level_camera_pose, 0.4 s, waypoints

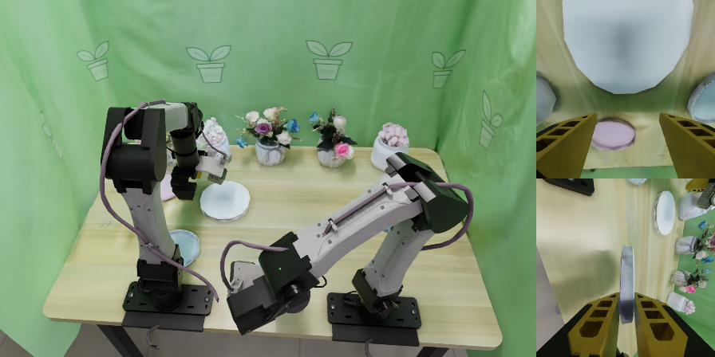R 8 702 405, -12 76 64, 7 -63 77, 13. L -218 763 714, -1 100 -1, -12 -1 -99, 79. Camera 823, -1 72 70, 100 2 0
R502675351488576564507437577013 L446691428499600499488499401079

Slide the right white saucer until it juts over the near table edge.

R503675354489580559509442581000 L446693428499600498488498401079
